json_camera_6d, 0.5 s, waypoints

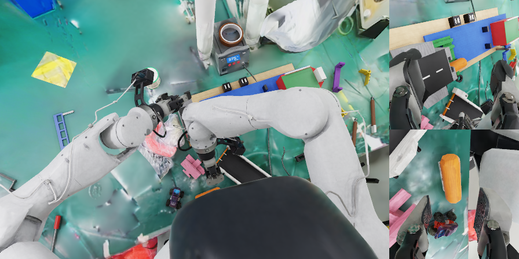R 66 162 929, 24 74 62, 23 58 -78, 50. L -49 -98 846, 52 -44 73, 76 -15 -64, 70. Camera 1044, 0 -22 -98
{"right": {"position": [0.066, 0.162, 0.929], "rotation": [0.943, -0.332, 0.031, 0.229, 0.580, -0.782], "gripper": 0.050}, "left": {"position": [-0.049, -0.098, 0.846], "rotation": [-0.389, -0.884, -0.259, 0.758, -0.148, -0.635], "gripper": 0.070}}

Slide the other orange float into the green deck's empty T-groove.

{"right": {"position": [0.054, 0.175, 0.951], "rotation": [0.932, -0.355, 0.079, 0.270, 0.529, -0.804], "gripper": 0.050}, "left": {"position": [-0.049, -0.098, 0.846], "rotation": [-0.390, -0.884, -0.259, 0.758, -0.149, -0.635], "gripper": 0.070}}
